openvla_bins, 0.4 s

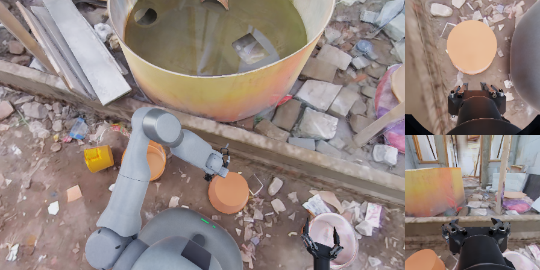R 443 330 832, 30 -75 59, 95 29 -11, 97. L 46 223 1194, 4 38 92, -47 82 -32, 36. Camera 1411, 0 -35 -94

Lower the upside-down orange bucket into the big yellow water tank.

128 128 128 128 128 128 255 158 148 132 130 123 131 95
